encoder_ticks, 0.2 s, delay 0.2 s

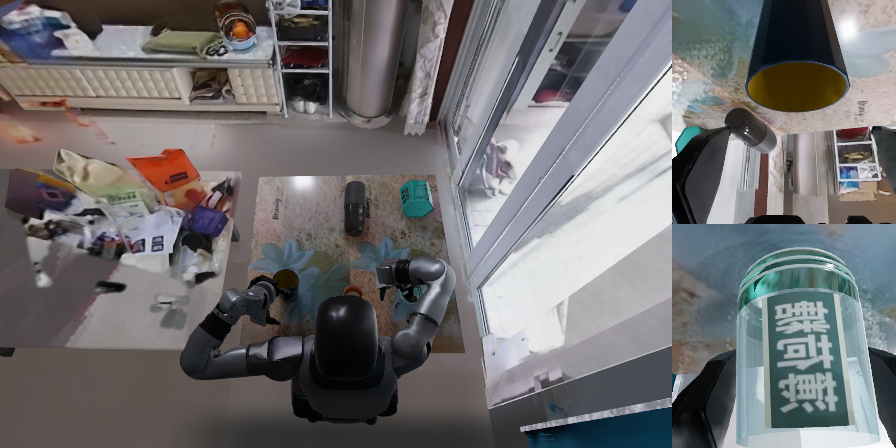R joints -96 -45 108 -11 46 80 33, 250 -215 62, 0 -48 -88, 100 -9 4, 65. L joints 18 86 39 -40 62 -61 -29, 222 185 161, 59 -21 -78, 34 94 0, 81. Camera -183 18 1182, 51 1 -86, 2 -100 0
960,1541,3277,1924,2566,2961,2424,65,2251,3026,2487,1597,2753,1358,1722,81

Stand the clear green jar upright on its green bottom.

952,1652,3394,1995,2565,2932,2441,24,2251,3026,2487,1597,2753,1358,1722,81
